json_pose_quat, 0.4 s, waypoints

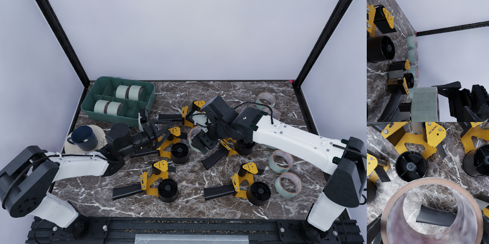R 284 -32 182, 33 43 -84, 79 -61 0, 87. L 312 89 193, 54 -83 -11, -5 -16 99, 67. Camera -121 12 860, 57 3 -82, 2 -100 -2
{"right": {"position": [0.284, -0.032, 0.182], "rotation": [0.126, -0.861, -0.423, -0.251], "gripper": 0.087}, "left": {"position": [0.312, 0.089, 0.193], "rotation": [0.627, 0.725, 0.166, 0.232], "gripper": 0.067}}

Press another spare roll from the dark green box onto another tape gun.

{"right": {"position": [0.281, -0.030, 0.183], "rotation": [0.125, -0.862, -0.422, -0.253], "gripper": 0.068}, "left": {"position": [0.372, 0.184, 0.175], "rotation": [0.407, 0.868, 0.061, 0.279], "gripper": 0.068}}
